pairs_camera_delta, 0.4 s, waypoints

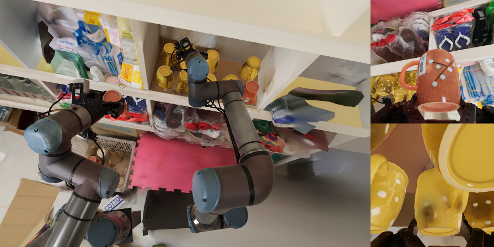R 22 -344 1015, -9 -50 86, -100 2 -9, 72. L -257 -94 761, 27 -42 87, -91 -41 8, 64. Camera 920, 7 -35 -94

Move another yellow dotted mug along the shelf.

R: position x=+1 y=-3 z=-5 rotation rx=-0.3 ry=+0.5 rz=-0.2 grip=-40 | L: position x=+0 y=+0 z=+0 grip=-41
